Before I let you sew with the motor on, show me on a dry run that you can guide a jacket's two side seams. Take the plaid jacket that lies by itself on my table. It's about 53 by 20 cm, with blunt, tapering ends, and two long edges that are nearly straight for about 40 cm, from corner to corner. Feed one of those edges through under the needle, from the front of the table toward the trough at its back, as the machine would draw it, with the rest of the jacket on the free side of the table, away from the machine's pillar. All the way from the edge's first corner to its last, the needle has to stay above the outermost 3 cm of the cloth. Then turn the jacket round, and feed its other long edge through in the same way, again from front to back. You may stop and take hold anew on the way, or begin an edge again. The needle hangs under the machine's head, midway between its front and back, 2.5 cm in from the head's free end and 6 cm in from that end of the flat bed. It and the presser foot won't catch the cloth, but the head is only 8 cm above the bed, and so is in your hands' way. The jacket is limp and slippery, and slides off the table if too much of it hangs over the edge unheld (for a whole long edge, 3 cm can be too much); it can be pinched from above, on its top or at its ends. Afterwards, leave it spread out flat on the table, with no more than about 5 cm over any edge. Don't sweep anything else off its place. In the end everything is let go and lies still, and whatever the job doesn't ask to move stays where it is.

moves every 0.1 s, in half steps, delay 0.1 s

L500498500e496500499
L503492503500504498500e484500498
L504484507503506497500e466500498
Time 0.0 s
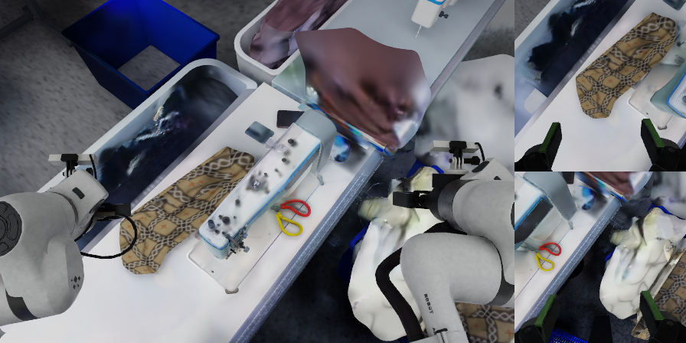C561 R583690344499586551600502499086e570650192 L414693339500588547600498503086e434649191

L509474513505512495500e439500498
L510462517506516493500e411502501
L513454524508520492500e388502506
L511452529507522489500e369504516
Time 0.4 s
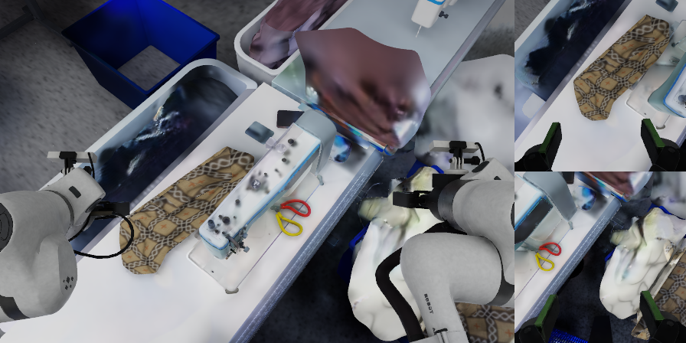C561 R583690344499586551600502499086e570650192 L415691340504587549600497498086e427649191

L510454535505524489500e353504529
L507462541503524486500e341506544
L501474548499524485500e335508561
L497490557495522485500e333510581
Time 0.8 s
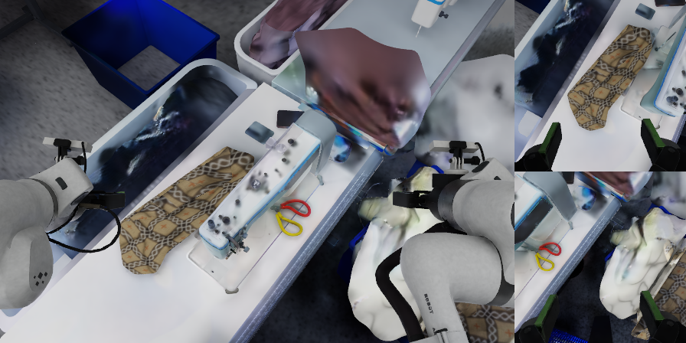C561 R583690344499586551600502499086e570650192 L416686345514584552599493485086e408650194

L494510568491522486500e334512602
L495530581487522487500e339516624
L497554592484520490500e348518645
L501578599481520493500e365520661
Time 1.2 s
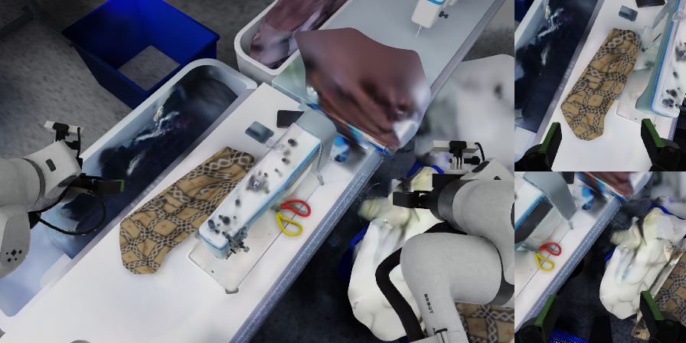C561 R583690344499586551600502499086e570650192 L415688355527584547595486472086e384653207

L508600603476518498500e382522675
L514622604472518504500e403524684
L521640604471518508500e424526691
L526656599472516514500e446528693
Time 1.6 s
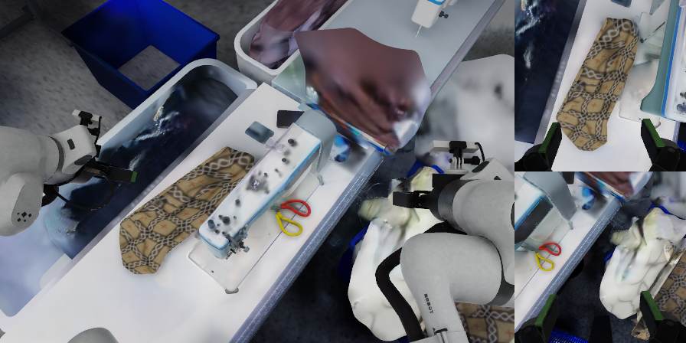C561 R583690344499586551600502499086e570650192 L417705369533588534591481463086e367657230

L528668589471516518500e465528689
L529672579472516524500e485528684
L525672568473514526500e502526673
L521666558476514531500e517524660
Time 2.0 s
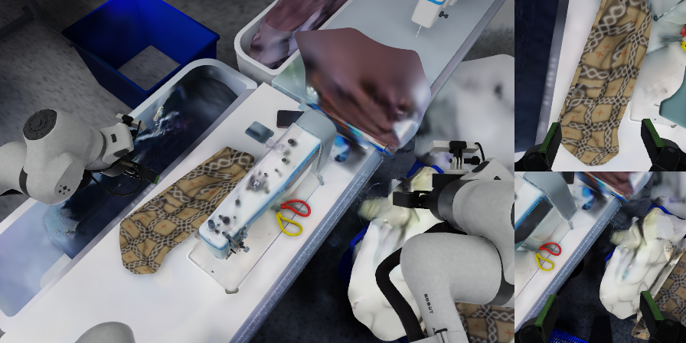C561 R583690344499586551600502499086e570650192 L423733380529594518588482455086e360662257

L516656547480514532500e529520647
L509644539483512535500e537518630
L503626532486512534500e541514615
L497606528488510532500e541510596
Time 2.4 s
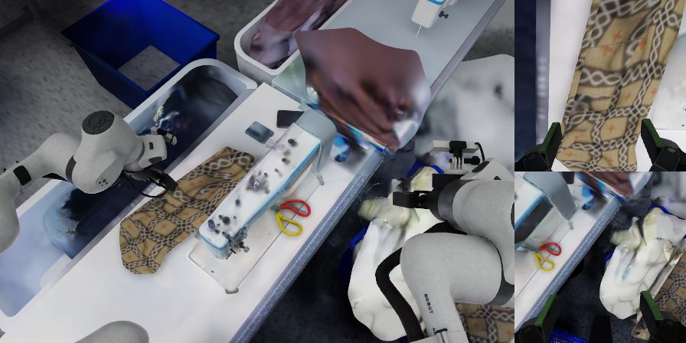C561 R583690344499586551600502499086e570650192 L428758385516599506585489449086e362666278

L492584525491508529500e539506579
L489562522494506523500e535502560
L486538517498502518500e526498539
L484518515499500514500e519494523
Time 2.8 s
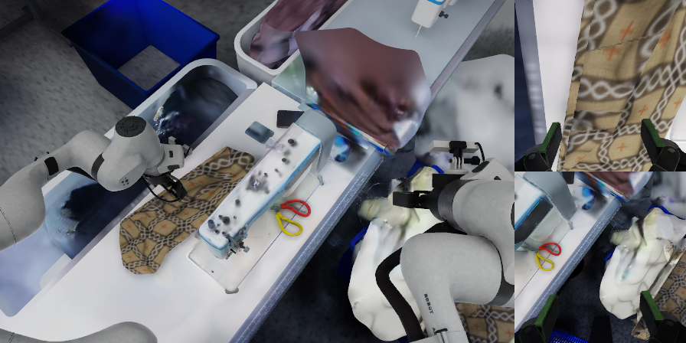C561 R583690344499586551600502499086e570650192 L430772387506600500583496444086e366669289

L483506512500498510500
L483500510500498508500
L486500509500498508500
L488500507500498508500
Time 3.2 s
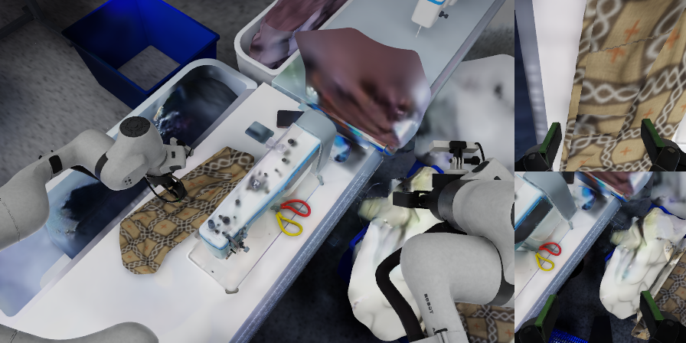C561 R583690344499586551600502499086e570650192 L429773387504600500582497443086e367669291

L488500507500498508500
L490500508501498506500
L495500505
L497500503
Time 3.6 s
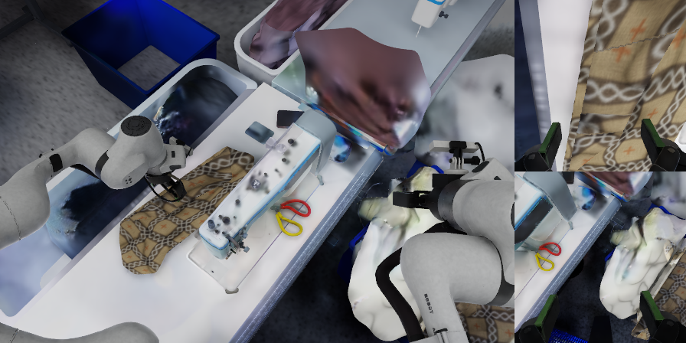C561 R583690344499586551600502499086e570650192 L428773388501600500583499444086e368669292

hold
hold
hold
hold
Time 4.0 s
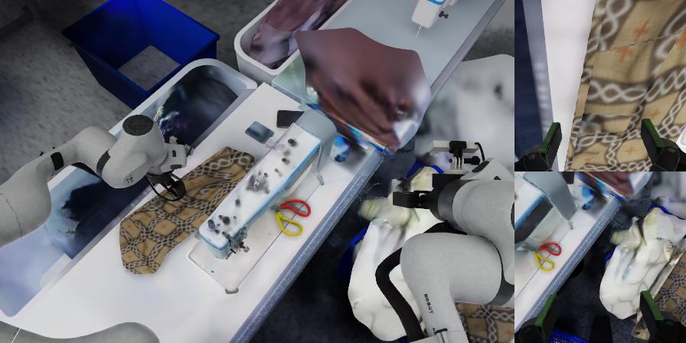C561 R583690344499586551600502499086e570650192 L428773389500600500583500444086e369668292

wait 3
L502512499500500498460
L503526497500500498460
L505536495500500498460
L511538496500500498465
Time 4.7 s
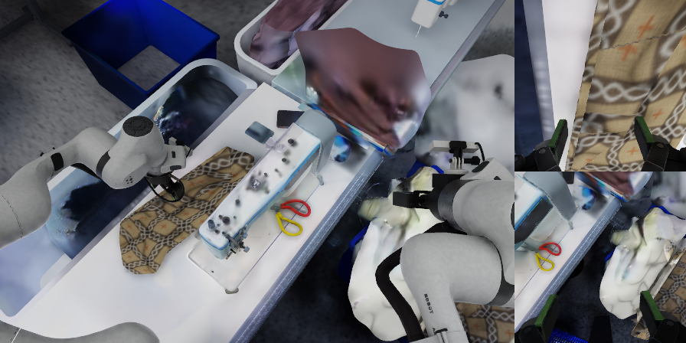C561 R583690344499586551600502499086e570650192 L426775388499600499583501444069e369668292

L516534500501500494474
L520524503503500495483
L518522504504500493492
L517522506504500493500
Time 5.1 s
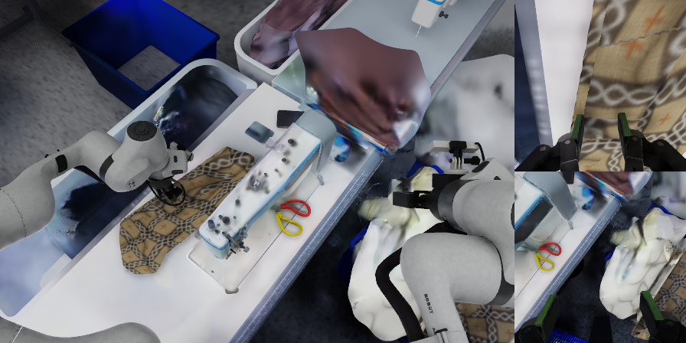C561 R583690344499586551600502499086e570650192 L426779387497600498583502444038e369669294

L517524506504500493500
L517526506504500493500
L517522506504500493500
L517516506502500492500
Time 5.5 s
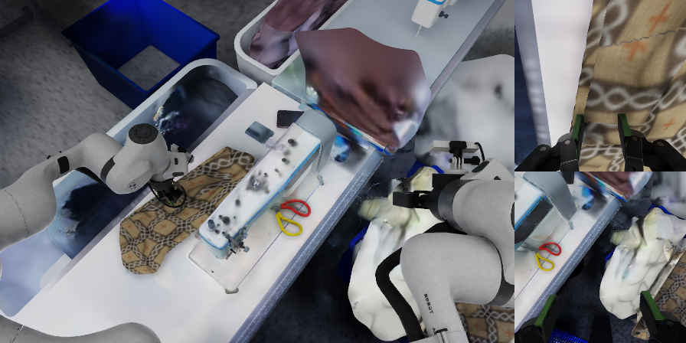C561 R583690344499586551600502499086e570650192 L426782387497600499583502444038e369670294

L517512506502500492500
L517512506502500492500
L517512506502500492500
L517512506502500492500
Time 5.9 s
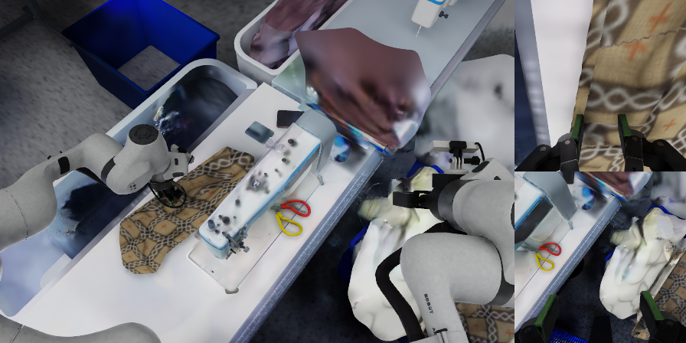C561 R583690344499586551600502499086e570650192 L426782387497600499583502444038e369670295

L518512504502500492500
L514510503501500494500
L510508500
L506508499
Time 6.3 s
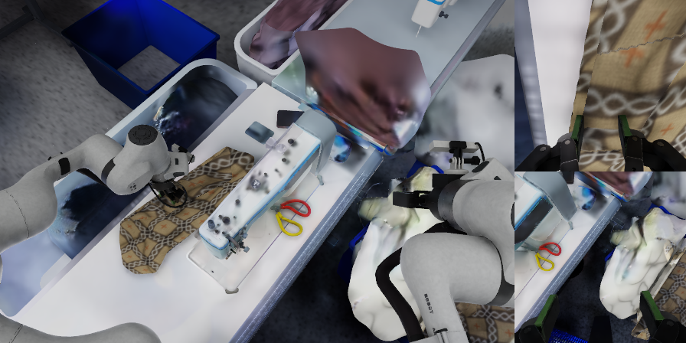C561 R583690344499586551600502499086e570650192 L427783388499600500583501444038e369671295

L506506499
L506506499
L506506499
L506506499500500498462
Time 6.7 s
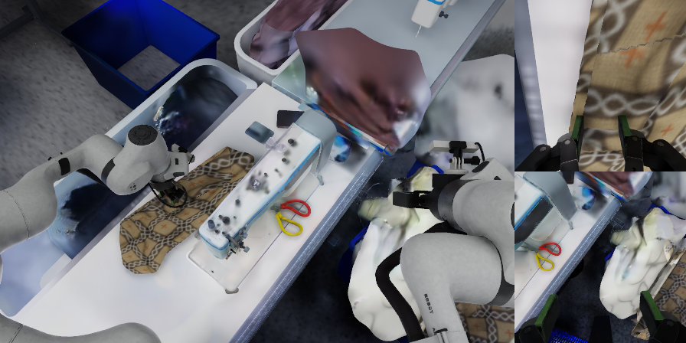C561 R583690344499586551600502499086e570650192 L427783388499600500583501444038e369672295

L506506499500500498462
L505506497500500498465
L501506496500500498474
L497504497500500500483
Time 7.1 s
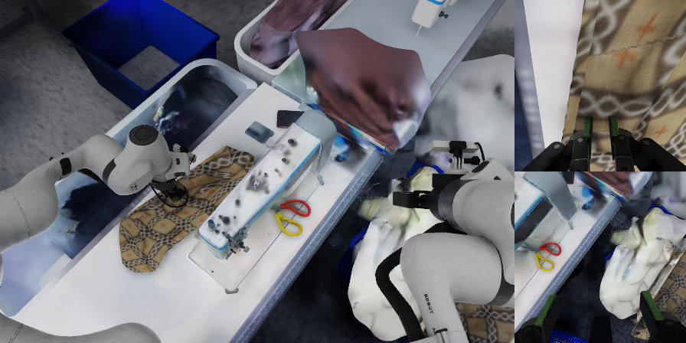C561 R583690344499586551600502499086e570650192 L429783388500600500583500444013e369672295

L492504498500498500492
L490502498
L490502498
L492502498
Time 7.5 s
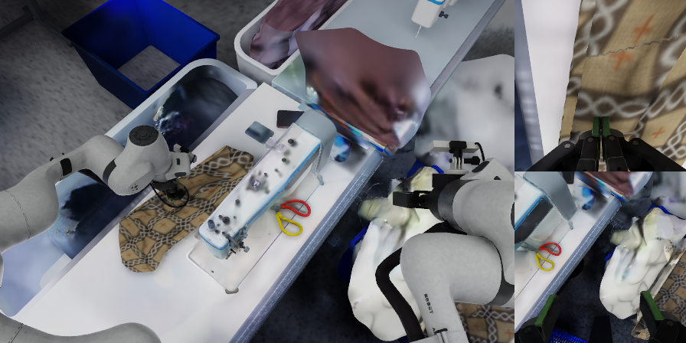C561 R583690344499586551600502499086e570650192 L429783388501600500583500444000e368673295

L492502498
L492502498
L492502498
L492502498
L492488498
L492474498
L492474498
L493474496
L493476496
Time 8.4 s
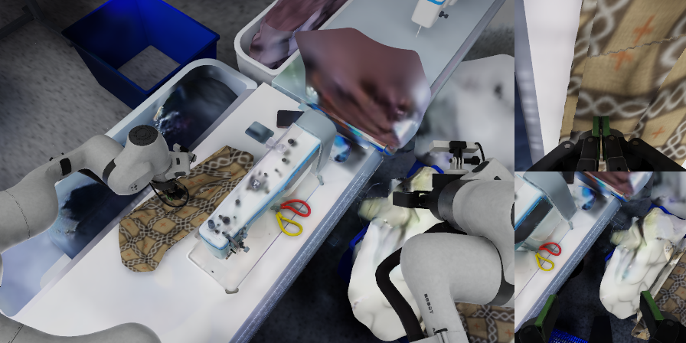C561 R583690344499586551600502499086e570650192 L429783388501600500583500445000e368672295

L493478494
L493480494
L493480494
L494482492
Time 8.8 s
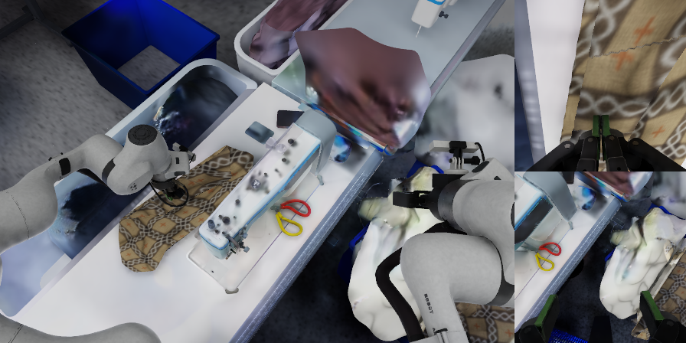C561 R583690344499586551600502499086e570650192 L429782389501600501583500445000e368672295

L496484491
L496488489
L498492491
L500496492
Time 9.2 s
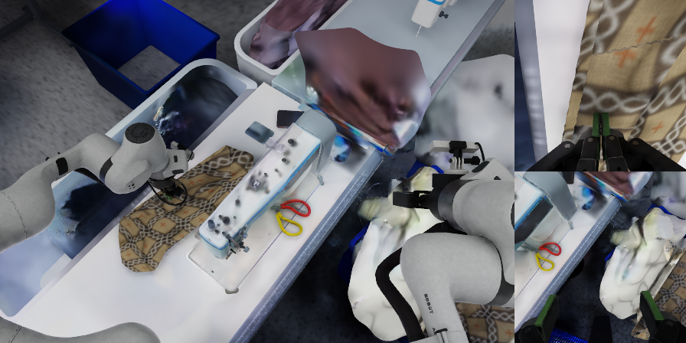C561 R583690344499586551600502499086e570650192 L428780389501600501584499446000e368672294

L499498496
hold
hold
hold
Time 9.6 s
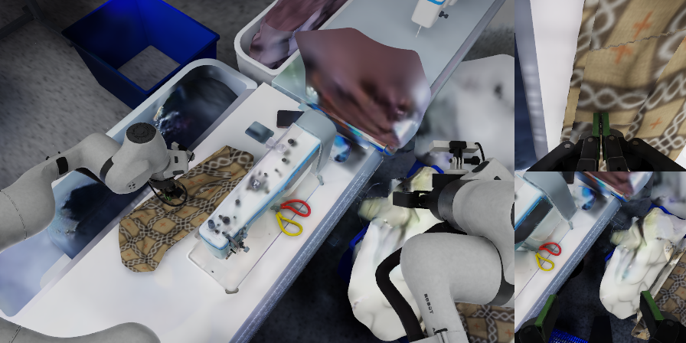C561 R583690344499586551600502499086e570650192 L428780388500600500583500445000e368671294

hold
hold
L512494511500498500540
L522488520500496500540
L537486534500484500540
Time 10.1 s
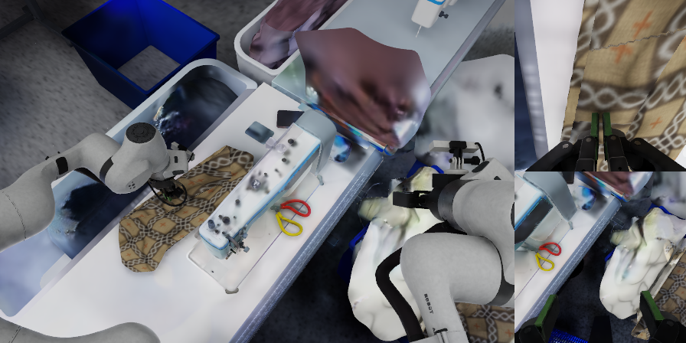C561 R583690344499586551600502499086e570650192 L428779388500600500583500445008e369670294

L549488547500472500540
L555494554500460502540
L556500557500452502540
L554508556500446502540
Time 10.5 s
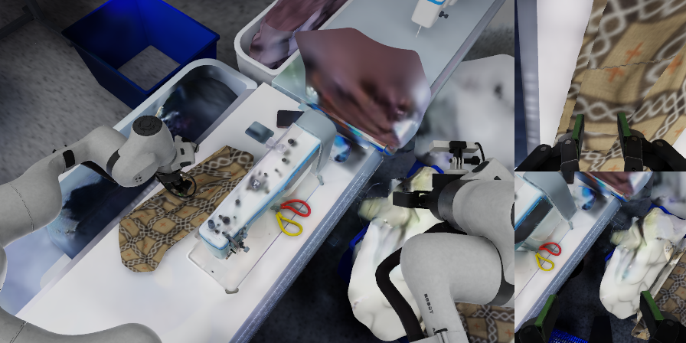C561 R583690344499586551600502499086e570650192 L435777392502600500589499455042e372670298

L549516555500444502540
L543524553500444502531
L538528548500446502523
L529526542498456501515
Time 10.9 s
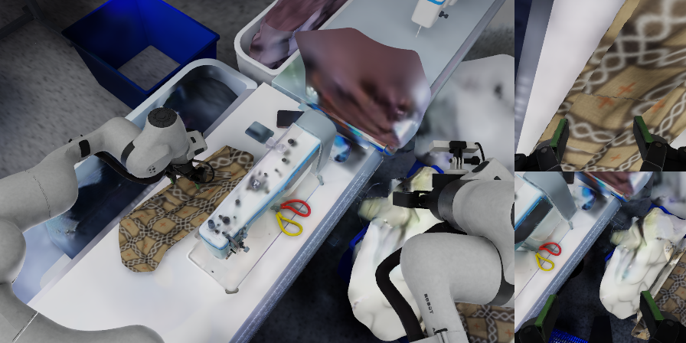C561 R583690344499586551600502499086e570650192 L442777398501600501598500479076e377671304

L525530535498466500506
L520534529500472500500
L516536527500478500500
L517536525500480498500
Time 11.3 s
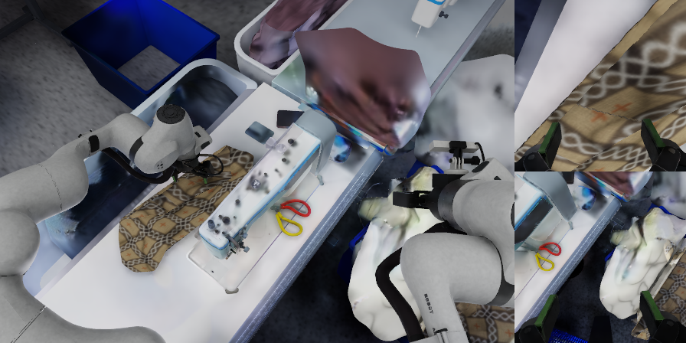C561 R583690344499586551600502499086e570650192 L444779401499600500600501494086e381672308

L519536525500482498500
L519536525500482498500
L521536525502482499500
L519532525502486499500
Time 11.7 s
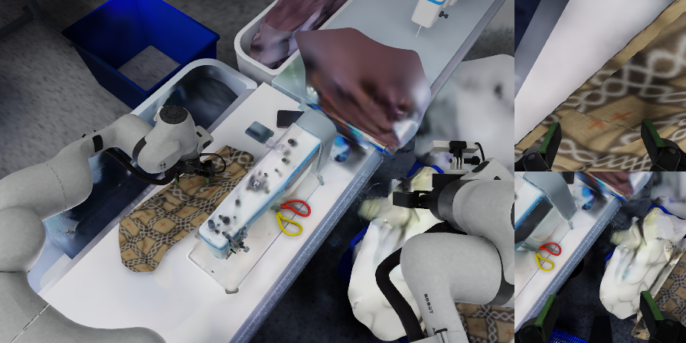C561 R583690344499586551600502499086e570650192 L445781402499600499600501500086e382673310

L517526523502490499500
L513522522503492497500
L511520521504492499500
L510520519504494499500
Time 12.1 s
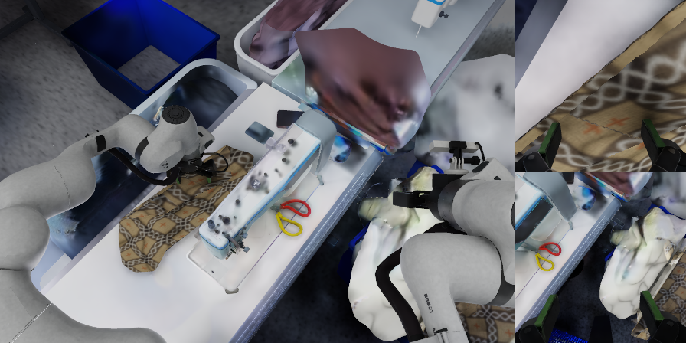C561 R583690344499586551600502499086e570650192 L446783402499600499600501503086e383674311

L510520519504494499500
L510518519
L509514514
L506508510
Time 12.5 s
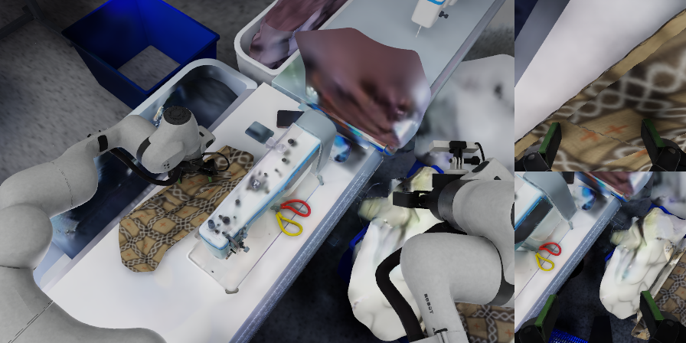C561 R583690344499586551600502499086e570650192 L447785404499600499600501505086e384675312

L501502504
hold
hold
hold
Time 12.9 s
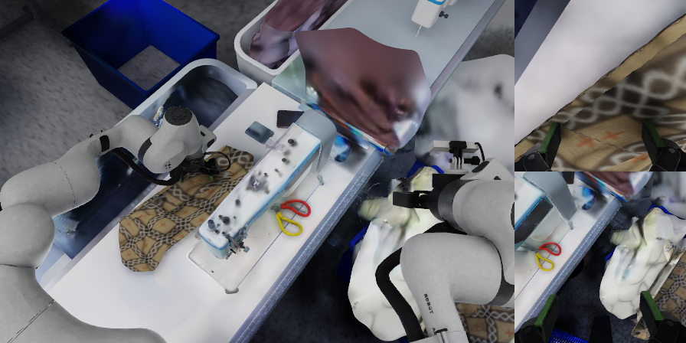C561 R583690344499586551600502499086e570650192 L448785405500600500600500506086e384676313

hold
hold
hold
hold
hold
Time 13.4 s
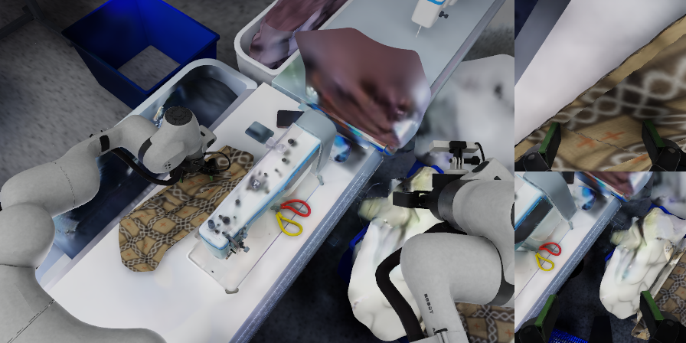C561 R583690344499586551600502499086e570650192 L448785405500600501600500506086e384676313

hold
hold
hold
hold
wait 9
